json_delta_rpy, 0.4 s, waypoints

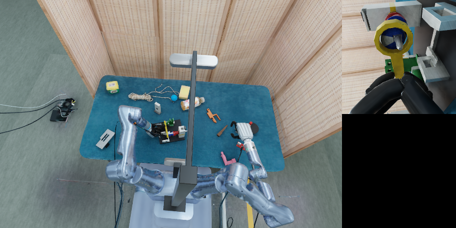R 355 -320 196, 21 70 -68, 92 9 37, 39, tips -33 97 115, -52 126 135, -52 87 95, -55 85 65, -70 83 53. L 404 99 65, 62 -78 -9, 2 13 -99, 16, tips 19 102 110, 43 112 136, 38 76 82, 48 74 63, 62 70 51. Camera -155 32 1297, 47 2 -88, 8 -100 2

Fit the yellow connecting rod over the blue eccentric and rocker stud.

{"right": {"position": {"x": 0.1, "y": 0.0, "z": 0.2}, "grip": 0.47, "thumb": {"thumb_x": 0.2, "thumb_y": 0.2, "thumb_z": -0.3}, "index": {"index_x": 0.0, "index_y": -0.5, "index_z": -0.1}}, "left": {"position": {"x": 2.4, "y": -1.3, "z": 0.0}, "rotation": {"roll": 0.0, "pitch": -0.1, "yaw": 0.4}, "grip": 0.00, "thumb": {"thumb_x": 0.0, "thumb_y": 0.0, "thumb_z": 0.1}, "index": {"index_x": 0.0, "index_y": -0.2, "index_z": -0.1}, "little": {"little_x": -0.1, "little_y": 0.0, "little_z": -0.1}}}
